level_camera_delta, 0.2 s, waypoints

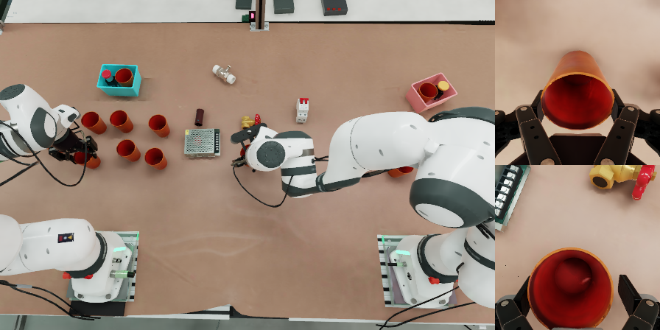R 0 1018 383, -15 92 35, 92 1 39, 88. L -600 998 368, 5 99 -16, 95 0 30, 69. Camera 1061, -1 95 32, 100 1 0

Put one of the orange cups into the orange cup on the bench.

R505467493500500500501 L502468498500500500460
